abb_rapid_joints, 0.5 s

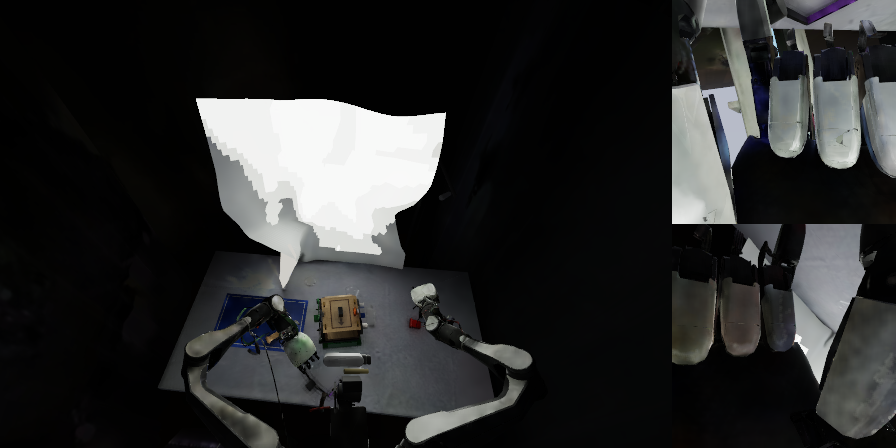R joints -42 -45 56 -108 -29 49, 440 -342 85, 0 26 -97, -100 4 1, 45, tips 43 107 71, 46 36 77, 26 76 6, 41 75 -7, 54 72 -21. L joints 25 -67 77 123 -89 13, 291 148 58, -33 43 -84, -71 -70 -8, 25, tips 45 -96 67, 45 -45 69, 25 -71 7, 30 -78 -18, 50 -69 -22. Camera -42 23 1209, 64 -3 -77, -3 -100 1
T_ROB_R: MoveAbsJ [-41.9,-45.2,56.4,-107.5,-28.9,48.8], vmax, fine, tool0;
T_ROB_R: g_MoveTo 45.4;
T_ROB_R: Set_thumb [42.6,107.4,70.8];
T_ROB_R: Set_index [46.3,36.4,77.5];
T_ROB_R: Set_middle [26.0,75.7,6.5];
T_ROB_R: Set_ring [40.7,74.6,-7.5];
T_ROB_R: Set_little [54.3,72.2,-21.3];
T_ROB_L: MoveAbsJ [25.5,-67.3,77.5,123.1,-89.2,12.6], vmax, fine, tool0;
T_ROB_L: g_MoveTo 25.0;
T_ROB_L: Set_thumb [45.2,-96.2,67.5];
T_ROB_L: Set_index [44.6,-45.0,69.5];
T_ROB_L: Set_middle [25.4,-71.1,6.7];
T_ROB_L: Set_ring [29.9,-77.8,-17.6];
T_ROB_L: Set_little [50.4,-68.9,-21.7];

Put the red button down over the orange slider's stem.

T_ROB_R: MoveAbsJ [-45.2,-48.3,53.4,-102.2,-40.3,52.5], vmax, fine, tool0;
T_ROB_R: g_MoveTo 51.2;
T_ROB_R: Set_thumb [42.6,107.2,70.8];
T_ROB_R: Set_index [46.3,36.7,77.4];
T_ROB_L: g_MoveTo 29.8;
T_ROB_L: Set_thumb [45.2,-95.5,67.4];
T_ROB_L: Set_index [44.6,-45.6,69.2];
T_ROB_L: Set_ring [30.0,-77.8,-17.6];
